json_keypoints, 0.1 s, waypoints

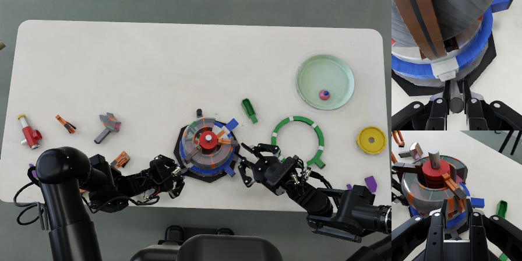R 343 -87 175, 57 65 -50, 77 -64 4, 28. L 294 76 44, 32 -58 -75, -89 -46 -2, 18. Camera 140 29 1358, 21 1 -98, 5 -100 0
{"right": {"points": [275.1, -165.1, 234.9, 324.9, -71.4, 173.9, 361.8, -102.1, 175.8]}, "left": {"points": [255.6, 145.4, 134.2, 277.2, 67.1, 43.9, 311.2, 84.8, 44.8]}}

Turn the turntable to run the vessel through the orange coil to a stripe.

{"right": {"points": [266.6, -175.4, 242.6, 312.7, -79.4, 182.0, 351.6, -109.9, 183.4]}, "left": {"points": [259.5, 155.2, 134.4, 282.3, 77.5, 43.9, 315.1, 94.8, 44.9]}}
